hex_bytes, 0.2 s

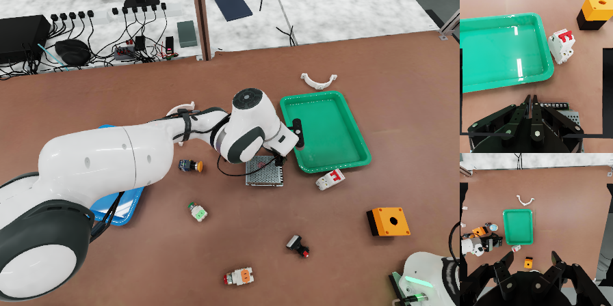R 512 244 460, 1 100 -6, 99 0 14, 89. L 184 694 307, 43 90 -3, -3 -2 -100, 9. Camera 723, -1 91 42, 100 1 0

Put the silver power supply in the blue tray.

8008008008008008000007F9804804800800800E48
